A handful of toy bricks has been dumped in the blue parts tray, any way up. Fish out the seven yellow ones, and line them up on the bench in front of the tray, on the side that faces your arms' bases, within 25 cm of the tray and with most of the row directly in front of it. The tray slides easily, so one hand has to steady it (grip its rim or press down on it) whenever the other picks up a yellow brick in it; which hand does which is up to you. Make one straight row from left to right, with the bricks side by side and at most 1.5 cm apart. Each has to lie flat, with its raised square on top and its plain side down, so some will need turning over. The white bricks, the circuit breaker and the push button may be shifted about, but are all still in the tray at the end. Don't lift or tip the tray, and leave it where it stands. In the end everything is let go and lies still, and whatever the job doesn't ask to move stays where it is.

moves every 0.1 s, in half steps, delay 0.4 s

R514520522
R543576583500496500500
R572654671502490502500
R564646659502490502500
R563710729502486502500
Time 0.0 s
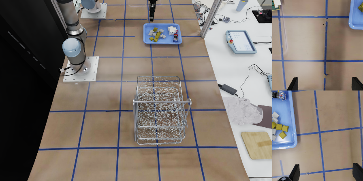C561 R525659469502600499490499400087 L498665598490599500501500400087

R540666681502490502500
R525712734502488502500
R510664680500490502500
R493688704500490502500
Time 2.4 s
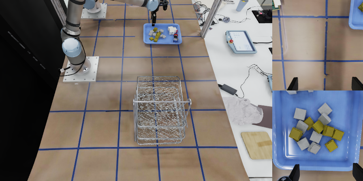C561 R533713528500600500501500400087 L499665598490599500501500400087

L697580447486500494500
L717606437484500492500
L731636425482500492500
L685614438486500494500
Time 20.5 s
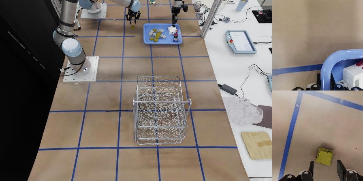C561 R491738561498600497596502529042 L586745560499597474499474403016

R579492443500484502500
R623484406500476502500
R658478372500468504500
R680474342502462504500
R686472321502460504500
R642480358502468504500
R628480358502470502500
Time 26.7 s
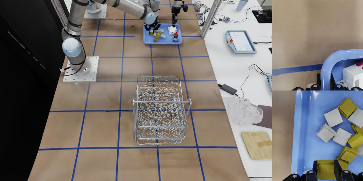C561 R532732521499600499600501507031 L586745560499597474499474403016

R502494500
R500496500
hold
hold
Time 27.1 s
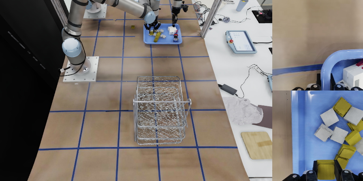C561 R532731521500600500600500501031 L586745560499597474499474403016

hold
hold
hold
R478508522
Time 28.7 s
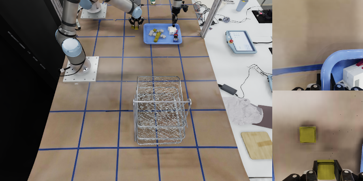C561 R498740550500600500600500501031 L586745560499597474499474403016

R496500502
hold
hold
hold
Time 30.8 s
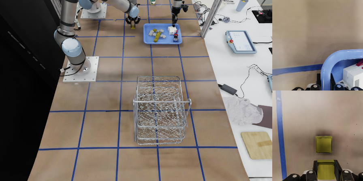C561 R492741553500600500600500501031 L586745560499597474499474403016

R498516502
R498512500
R498510500500500500514
R498508500500500500514
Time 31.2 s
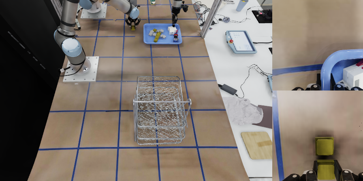C561 R492745553500600498600500501031 L586745560499597474499474403016

R498508500500500500514
R496508500500500500514
R496494500498500500509
R496480500
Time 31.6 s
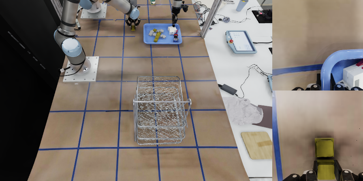C561 R492746553500600498600500501031 L586745560499597474499474403016

R498468500500516500500
R500454500500532498500
R502460502502532498500
R502456502502542498500
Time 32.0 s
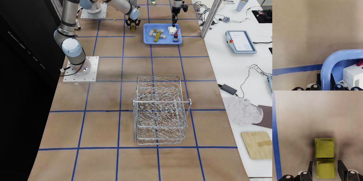C561 R492747553500600498600500501045 L586745560499597474499474403016

R502456502502550498500
R502462502502540498500
R502472502502530498500
R502480502500518498500
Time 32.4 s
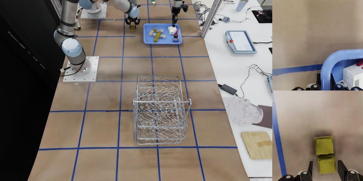C561 R491744553500600497600500491045 L586745560499597474499474403016

R502486502500508498500
R502490502
R502492502
R502492502
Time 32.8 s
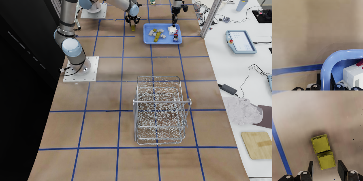C561 R491740553500600498597500475045 L586745560499597474499474403016

R502494500
hold
hold
hold
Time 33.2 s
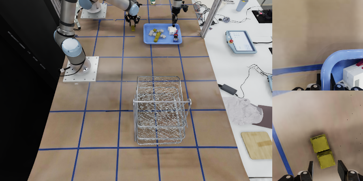C561 R491739553500600498596499472045 L586745560499597474499474403016

hold
hold
R534498484500502500500
R615488440500506500500
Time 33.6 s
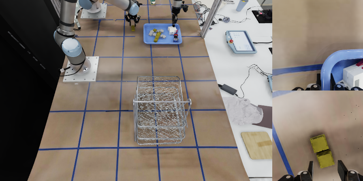C561 R491738553501600498596499472045 L586745560499597474499474403016

R716474375500512500500
R698478381500510502500
R752470325500514502500
R688478359500510502500
R706474325500512500500
R648482364500508500500
R630484372500508500500
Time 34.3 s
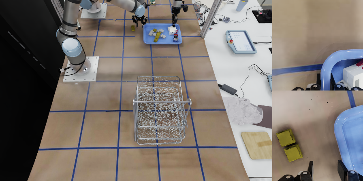C561 R510735543501600498595499469045 L586745560499597474499474403016

R585490411
R553496441
R530500468
R514502484
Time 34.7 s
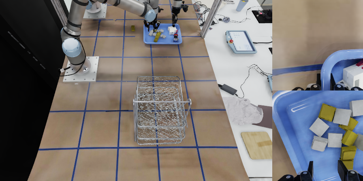C561 R534732524501600498594499465045 L586745560499597474499474403016

R506504492
R502504496
hold
hold
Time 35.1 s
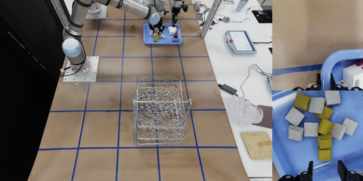C561 R542731516501600498593498464045 L586745560499597474499474403016

R498500504
R498500504
R498500504
hold
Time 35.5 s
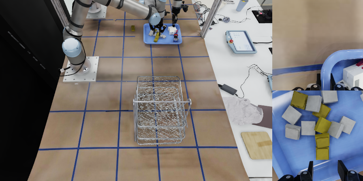C561 R543731515501600498593499463045 L586745560499597474499474403016

hold
hold
hold
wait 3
R500510498
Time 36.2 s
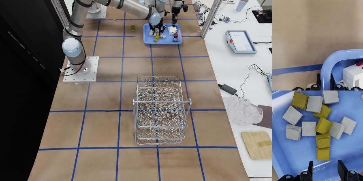C561 R543731515500600498593499463045 L586745560499597474499474403016

R500522498
R500534498
R498544498498500500500
R498548498
R498550496
R498550498
R498550498
R498546498
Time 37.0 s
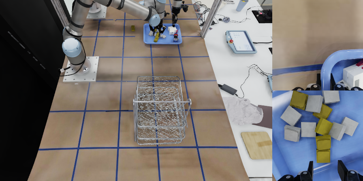C561 R543734515501600498593499463045 L586745560499597474499474403016

R498544498
R498540498
R498536498
R498528498
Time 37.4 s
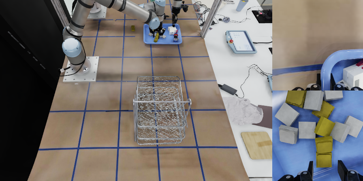C561 R543740515501600497593498463045 L586745560499597474499474403016

R498522498
R498516498
R498512498
R498508498498498500472
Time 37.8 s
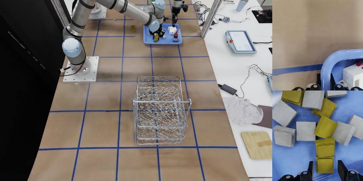C561 R543745515501600497593498463045 L586745560499597474499474403016

R498506498498498500472
R498504498498500500472
hold
R500502500500500500486
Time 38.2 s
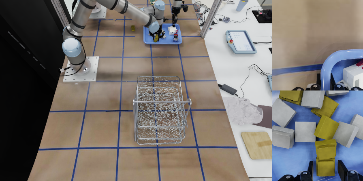C561 R543746515501600497593498463045 L586745560499597474499474403016

R500502500500500500486
R500490500500500502486
R500478500
R500468500502492502490
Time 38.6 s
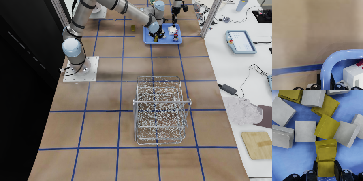C561 R543747515501600497593498464031 L586745560499597474499474403016

R500456500502486500490
R504446500504474500490
R504444500504466500490
R506444500504458500490
R506444500504454500490
R506444500506452500490
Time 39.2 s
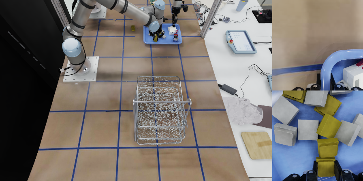C561 R542745515500600497594499467031 L586745560499597474499474403016

R506444500506450500490
R504454500504462500490
R504466500504474500490
R504476500502486500490
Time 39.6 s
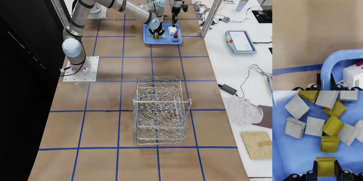C561 R542739515500600498598500482031 L586745560499597474499474403016

R504484500502494500490
R506488500
R506490500
R504490500
